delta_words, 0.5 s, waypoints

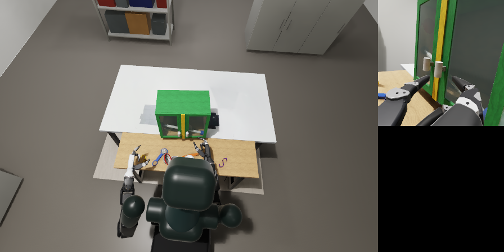R 73 1122 527, -76 -15 63, 65 -11 76, 35, tips 21 65 204, 17 121 202, 3 69 135, -20 76 137, -43 84 138. L -245 1107 424, 84 -27 48, -55 -34 76, 88, tips 2 61 186, 7 169 176, 20 97 133, 42 104 129, 65 111 125. Camera 1277, 2 87 49, 100 -2 0

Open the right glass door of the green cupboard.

R left 41 down 5 away 33 tipnear 4 ccw 3 tipleft 5 close 1
